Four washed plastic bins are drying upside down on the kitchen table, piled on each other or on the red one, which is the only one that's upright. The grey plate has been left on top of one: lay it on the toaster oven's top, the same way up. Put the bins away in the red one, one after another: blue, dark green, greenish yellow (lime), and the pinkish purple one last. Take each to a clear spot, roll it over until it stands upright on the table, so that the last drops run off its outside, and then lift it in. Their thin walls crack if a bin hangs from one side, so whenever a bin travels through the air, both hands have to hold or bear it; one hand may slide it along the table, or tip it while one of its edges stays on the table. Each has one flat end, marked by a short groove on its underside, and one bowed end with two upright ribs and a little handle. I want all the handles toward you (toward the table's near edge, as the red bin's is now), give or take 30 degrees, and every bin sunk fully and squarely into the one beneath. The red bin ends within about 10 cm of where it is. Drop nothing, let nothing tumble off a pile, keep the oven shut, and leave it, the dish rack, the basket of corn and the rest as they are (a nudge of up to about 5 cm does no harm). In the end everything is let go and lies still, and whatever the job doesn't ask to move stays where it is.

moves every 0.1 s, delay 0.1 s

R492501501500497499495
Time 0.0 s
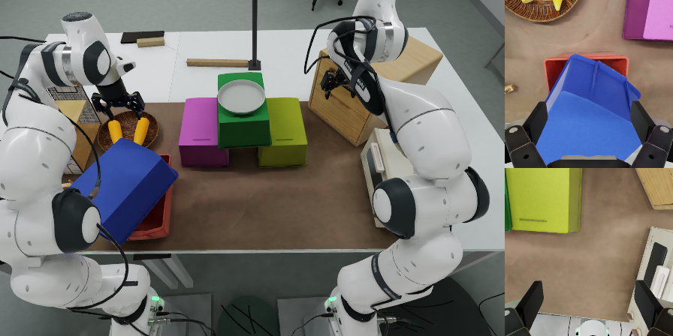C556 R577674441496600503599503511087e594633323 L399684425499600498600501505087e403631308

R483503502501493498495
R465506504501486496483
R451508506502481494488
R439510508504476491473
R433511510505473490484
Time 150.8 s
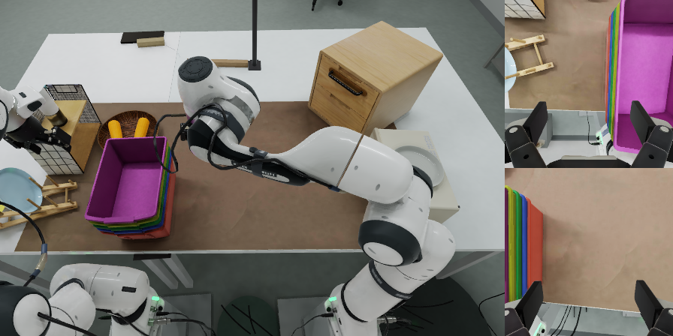C556 R470677394493597524599505509088e576634317 L358677386502599517600496506087e392639264

L501502500
L501502500
L500502500
hold
hold
hold
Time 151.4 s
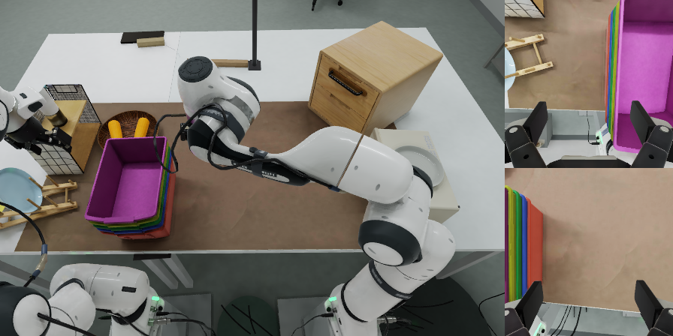C556 R470677394493597524599505509088e576634317 L358677385503599516600496506087e392639263

done
